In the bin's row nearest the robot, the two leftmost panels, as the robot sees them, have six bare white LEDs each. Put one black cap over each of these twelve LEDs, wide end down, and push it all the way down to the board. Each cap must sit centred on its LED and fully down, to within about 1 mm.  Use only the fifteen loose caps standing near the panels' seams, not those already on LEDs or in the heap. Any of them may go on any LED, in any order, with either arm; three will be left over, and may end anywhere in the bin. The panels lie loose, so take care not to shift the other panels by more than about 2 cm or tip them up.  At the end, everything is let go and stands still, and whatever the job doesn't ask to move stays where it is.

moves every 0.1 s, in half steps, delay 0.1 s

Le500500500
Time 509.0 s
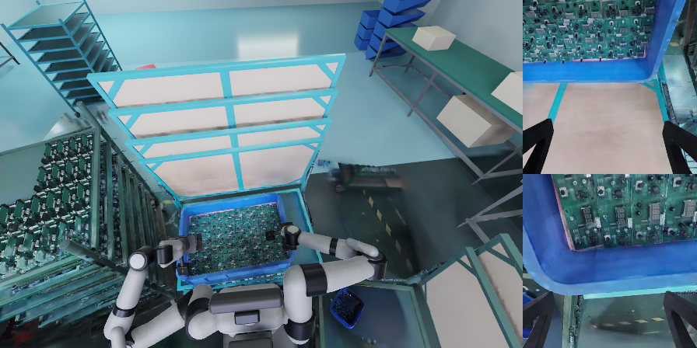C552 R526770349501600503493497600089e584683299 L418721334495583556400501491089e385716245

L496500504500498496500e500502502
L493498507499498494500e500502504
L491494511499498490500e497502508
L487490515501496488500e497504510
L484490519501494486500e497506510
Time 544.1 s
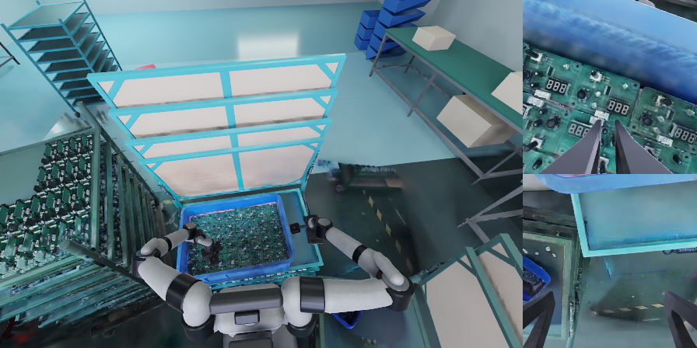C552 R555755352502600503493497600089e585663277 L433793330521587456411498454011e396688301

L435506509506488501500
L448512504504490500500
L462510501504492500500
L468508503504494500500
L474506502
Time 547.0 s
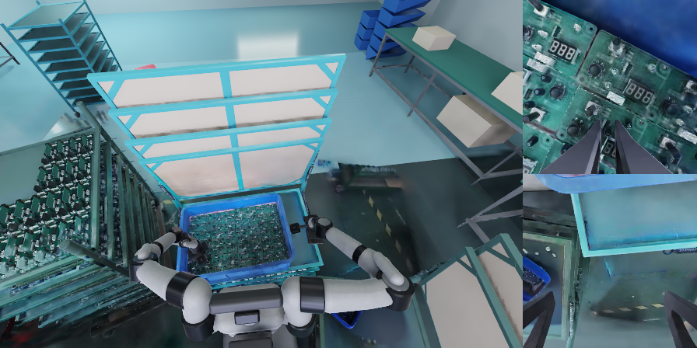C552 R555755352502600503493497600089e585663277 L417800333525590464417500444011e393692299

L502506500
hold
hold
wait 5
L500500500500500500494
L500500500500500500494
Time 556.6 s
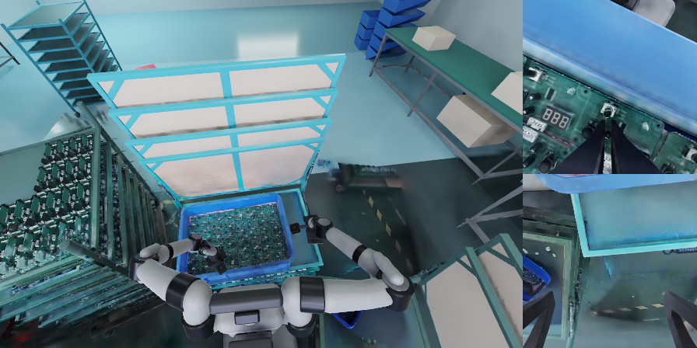C552 R555755352502600503493497600089e585663277 L441802323524590463417499445005e394690299

L494510496
L494510496
L494510496
L494510496
L494510496
L494510496
L494510496
L498502500500500504514
L501492506500498504507
L502492504
L500492502
L500494500
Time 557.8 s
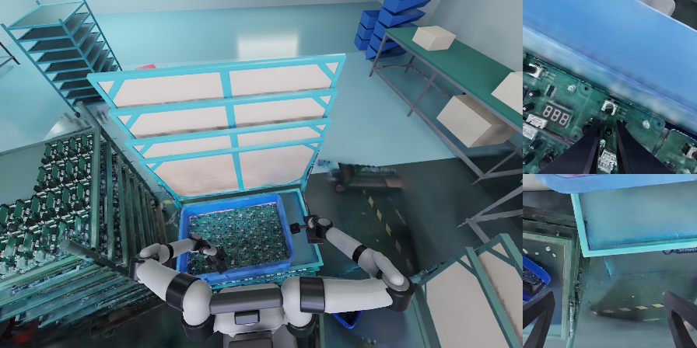C552 R555755352502600503493497600089e585663277 L441802324523590463417498444012e395690299

L500494500
L500496502
L500496502
L500484500
L500472500
L496474504504504502500
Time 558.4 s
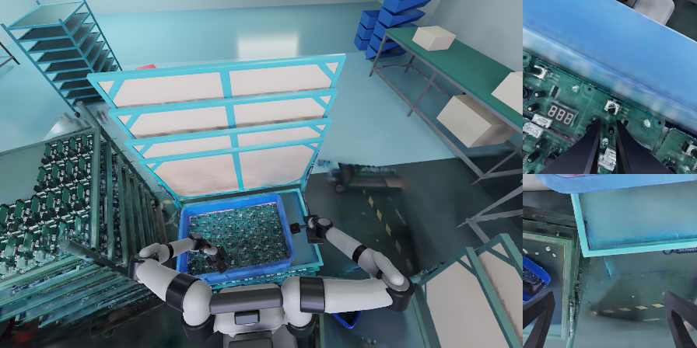C552 R555755352502600503493497600089e585663277 L442800324523590463417498444012e395689299

L485482507508508505500
L472492520517516509500
L459496533523520512500
L452498544527520512500
L450498544527522510500
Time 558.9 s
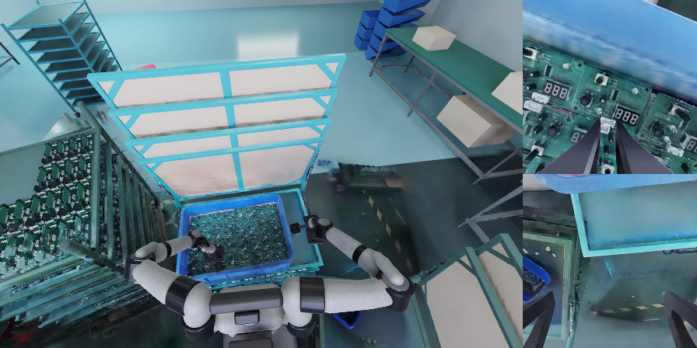C552 R555755352502600503493497600089e585663277 L436797329512595473411498454012e394684298

L452500540525520508500
L459500535521518508500
L468500527516514505500
L474500522516512503500
L476502520516510503500
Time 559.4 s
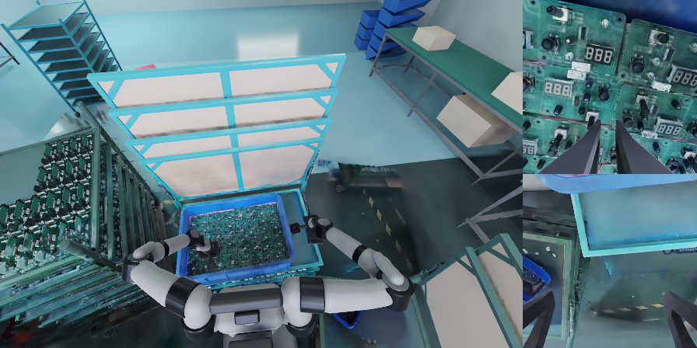C552 R555755352502600503493497600089e585663277 L426797338503599490405500468012e394681297

L477502514514510503500
L487502511510510501500
L491500507508506501500
L494504505506504501500
L496508502
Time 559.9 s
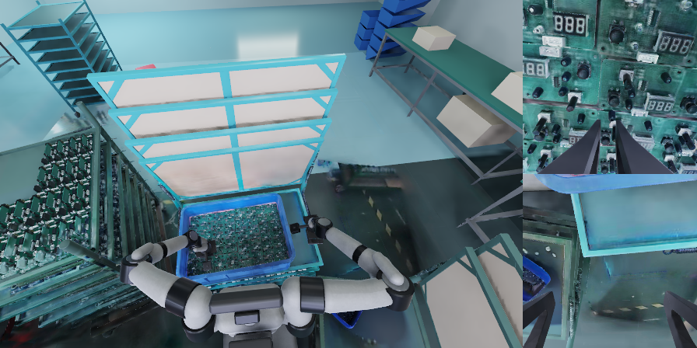C552 R555755352502600503493497600089e585663277 L422798342500600500403500475012e394680295

L498512500504502500500
L500512498
L501514494
L502512496
L502510496
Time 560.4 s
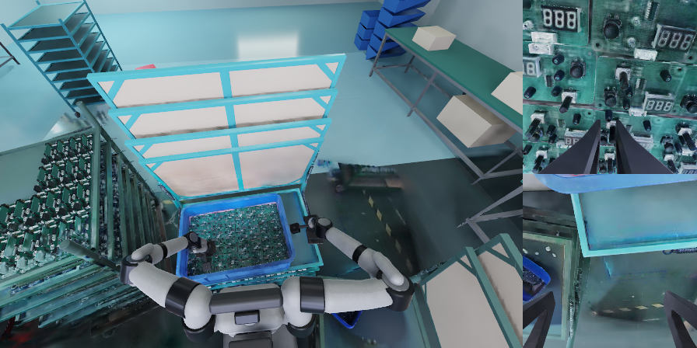C552 R555755352502600503493497600089e585663277 L421799342499600502403500476012e393681295

L500506498
L500504498
hold
hold
hold
hold
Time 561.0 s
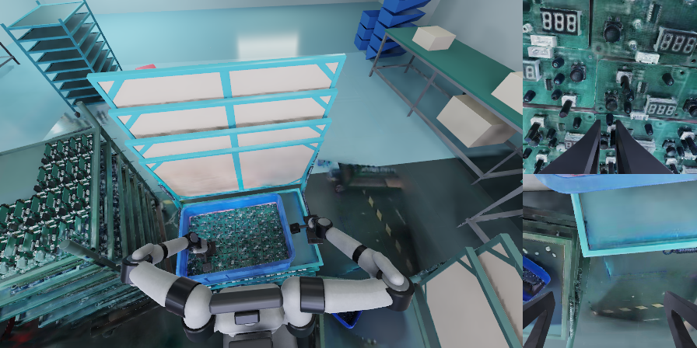C552 R555755352502600503493497600089e585663277 L422800342500600502403500476012e393682296

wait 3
L500502502
L502506504
L502506504
L504506504
L500506504
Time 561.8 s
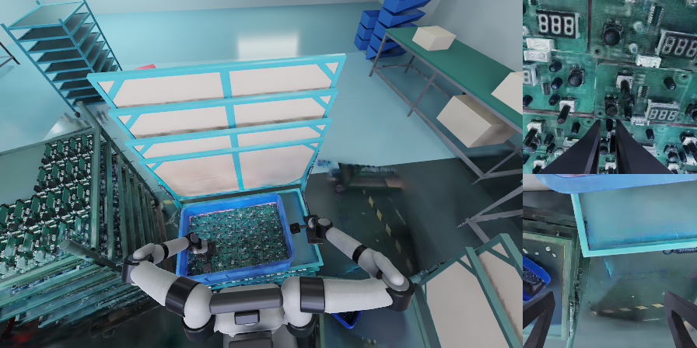C552 R555755352502600503493497600089e585663277 L422801342500600501403500476012e394683296

L500506502
hold
hold
L502498504
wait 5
L500500500500500500493
L500500500500500500493
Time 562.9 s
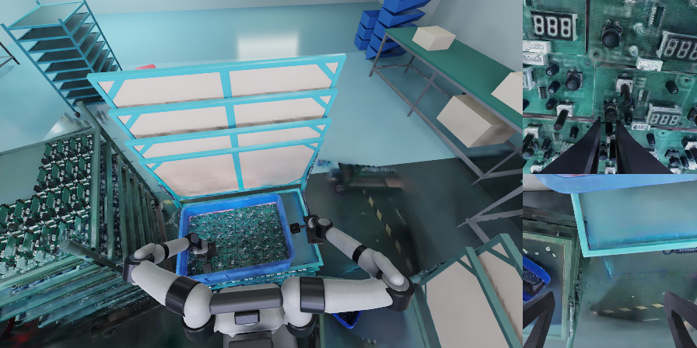C552 R555755352502600503493497600089e585663277 L421802341499600501403500476009e394683297

hold
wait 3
L500488498500500500506
L500476496
L498470498500494500500
L492470499500486502500
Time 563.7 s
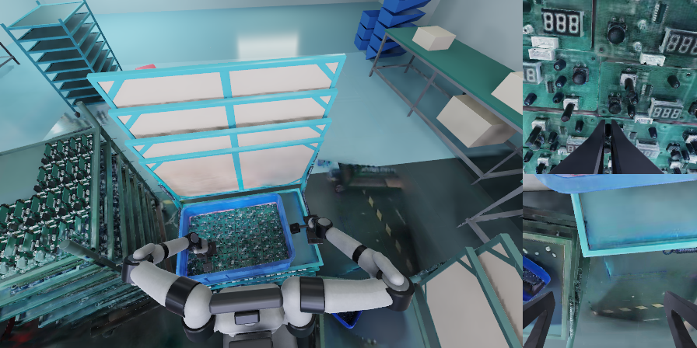C552 R555755352502600503493497600089e585663277 L422800342500600502403501476005e394682296

L487482493498474502500
L487490491498466502500
L483496485498462502500
L485498483498460500500
L484500481498460500500
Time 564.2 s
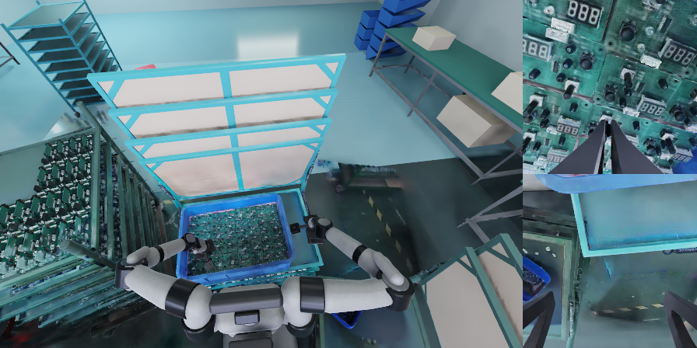C552 R555755352502600503493497600089e585663277 L420796341500600502412501452005e392679291

L484502479496462502500
L486500479496462502500
L486500477496460500500
L486500477496460500500
L484502477496462502500
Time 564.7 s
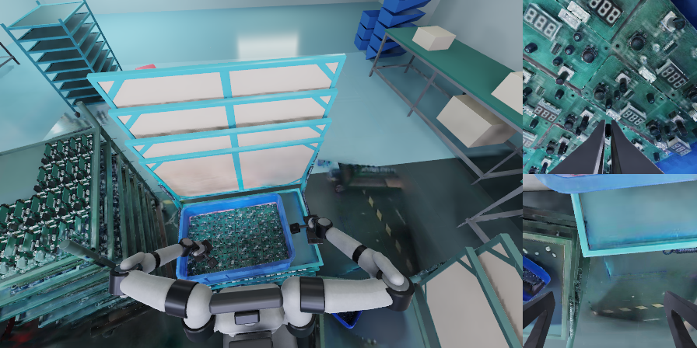C552 R555755352502600503493497600089e585663277 L417796339499600502434501425005e389678287

L486502479496462502500
L488500479496460500500
L488500479496460500500
L488500479498462500500
L490500481498462500500
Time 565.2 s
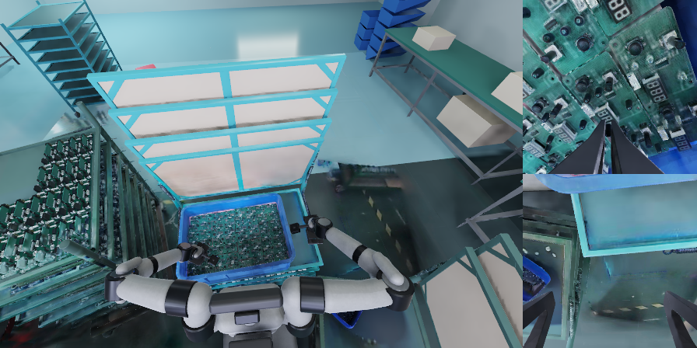C552 R555755352502600503493497600089e585663277 L414796335498600499463499407005e388678283

L489498483498462500500
L491496487498462500500
L491498485500460500500
L491498485500460500500
L489500483498462500500
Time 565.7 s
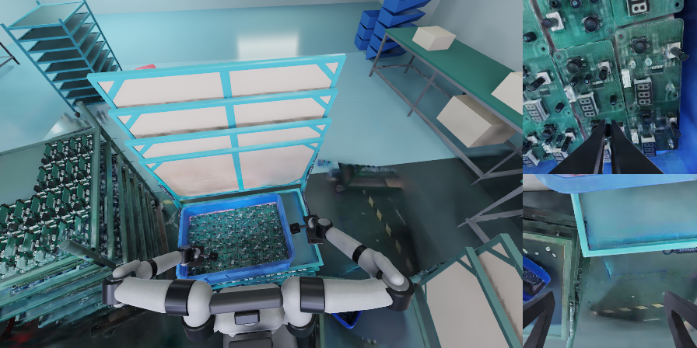C552 R555755352502600503493497600089e585663277 L411796331498600498496497400005e387679281

L489498485498462500500
L489498485500462500500
L491498483500462500500
L489500483498460500500
L489500485498460500500
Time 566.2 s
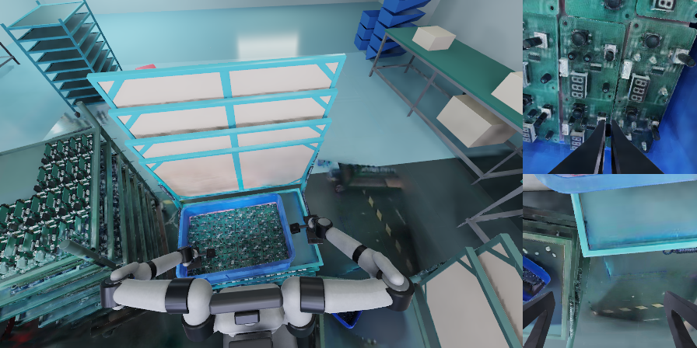C552 R555755352502600503493497600089e585663277 L408796328498600496530497405005e386680279

L489500485500464502500
L495500488500478500500
L497500488498478500500
L495498492498472500500
L497500494500476500500
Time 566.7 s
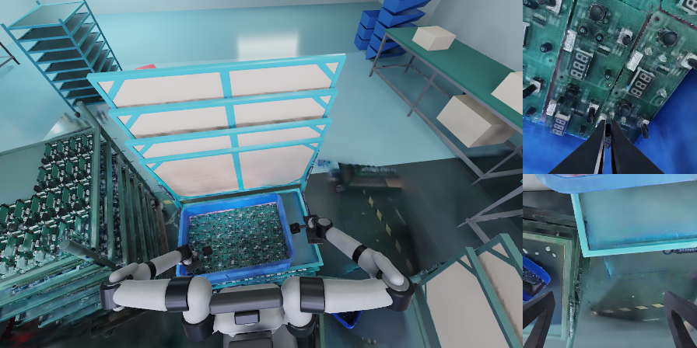C552 R555755352502600503493497600089e585663277 L406796326498600495554497416005e385681279

L497506492500486500500
L499510494498490500500
L500508496
L498506500
L502504500
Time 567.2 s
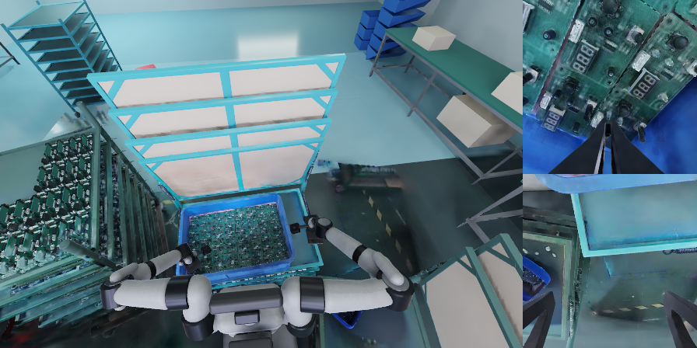C552 R555755352502600503493497600089e585663277 L405797325499600495562497422005e385682279

hold
hold
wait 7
L498504502
L498508502
L498506502
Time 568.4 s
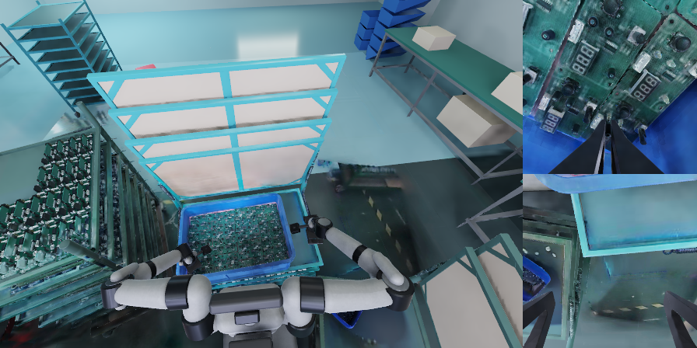C552 R555755352502600503493497600089e585663277 L405798325499600494563496422005e385683280

hold
hold
hold
hold
hold
hold
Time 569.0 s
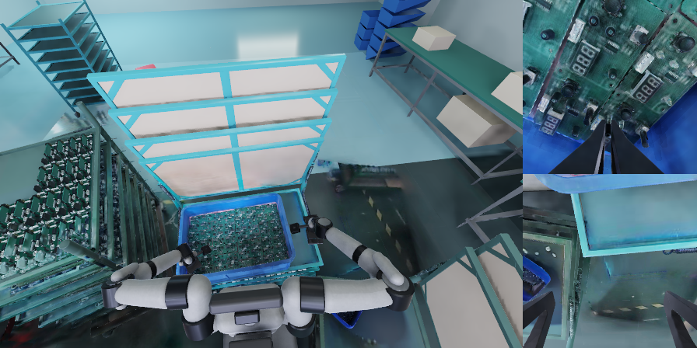C552 R555755352502600503493497600089e585663277 L405798325499600494563496422005e385684280

hold
hold
L500502500
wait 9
L500502500
L500504500
L500504500
L500504500
L500506500
L500508500
L500510500
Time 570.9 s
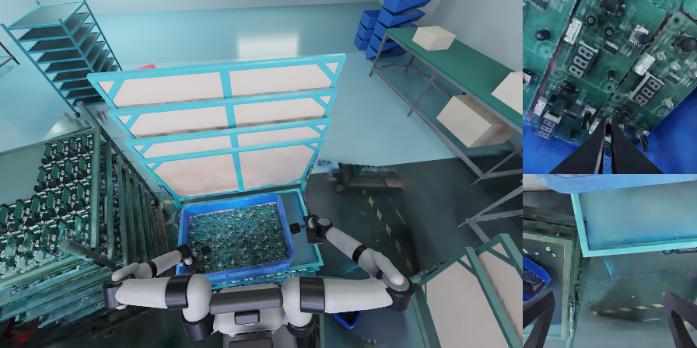C552 R555755352502600503493497600089e585663277 L405800325499600494563496422005e385684280

L498510500
L500510496
L499508494
L499508492
L499506494
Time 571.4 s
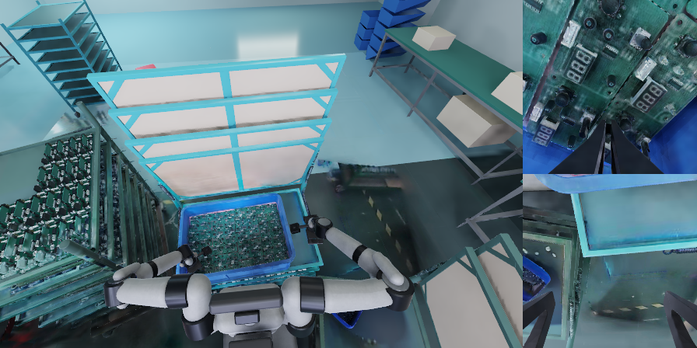C552 R555755352502600503493497600089e585663277 L405801325499600494563496422005e385685281

L500500500
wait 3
L501504494
L501508490
L501508492
L503508490
L503510488
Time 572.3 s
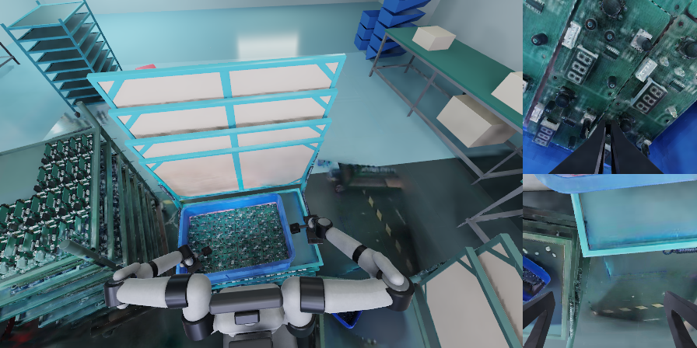C552 R555755352502600503493497600089e585663277 L405801325499600495563497422005e385686281

L503510486
L501512484
L502512482
L503512482
L503512482
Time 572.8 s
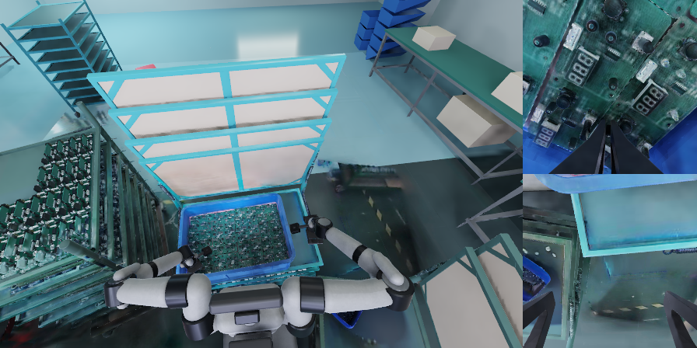C552 R555755352502600503493497600089e585663277 L405801325498600497563499422004e385686281

L502512482
L502512482
L502512482
L502512482
L502512482
L503512482
L501502492496500498514
L498492502496500498507
L498492502
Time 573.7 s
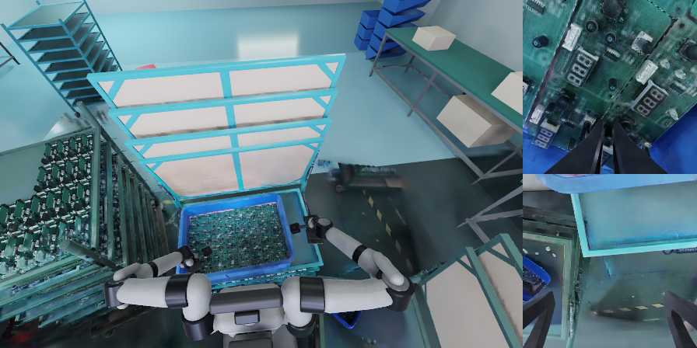C552 R555755352502600503493497600089e585663277 L405802325499600496563498422010e385686281

L500494502
hold
hold
hold
hold
L498486500
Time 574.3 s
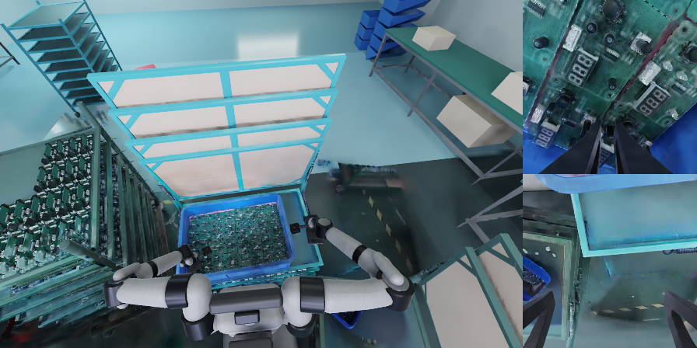C552 R555755352502600503493497600089e585663277 L405801325500600495562497422011e385685281

L498476500
L504466504500506500500
L510464503498512498500
L535474517496524496500
L554486531497532494500
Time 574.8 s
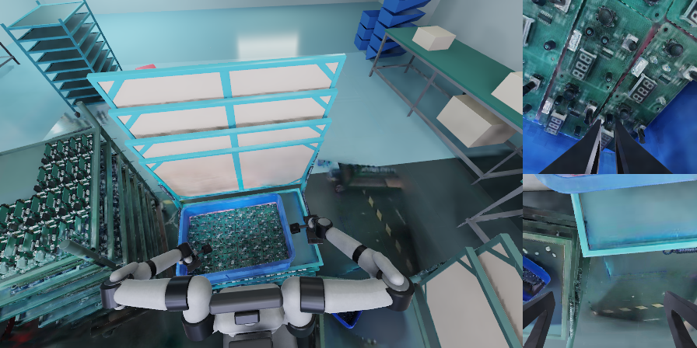C552 R555755352502600503493497600089e585663277 L407795326500600494558495418011e385682280

L573498536501538494500
L575500534504538496500
L554500521504524496500
L556500523504524496500
L558500525504528498500
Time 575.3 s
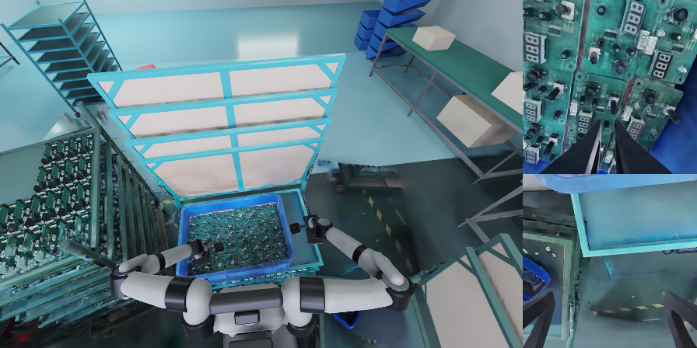C552 R555755352502600503493497600089e585663277 L420794333500600495535495406011e388683287

L558500523502526498500
L546504520502524498500
L537510515502522500500
L531512513502520500500
L531508511502518500500
